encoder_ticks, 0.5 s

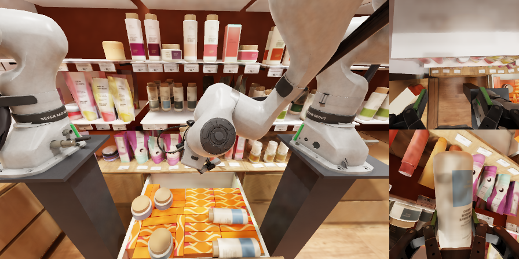R joints 150 49 -44 -133 -48 147 -52, 74 -2 539, 83 15 -54, -37 87 -32, 57. L joints 27 -86 32 -157 15 97 39, 137 683 956, 49 -1 -87, 1 -100 2, 91. Camera -427 -3 851, 89 -3 -46, -2 -100 1
3755,2601,1545,532,1503,3723,1459,57,2351,1066,2416,262,2221,3152,2487,91

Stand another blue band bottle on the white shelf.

3737,2616,1524,658,1554,3454,1557,17,2351,1066,2416,262,2221,3152,2487,91
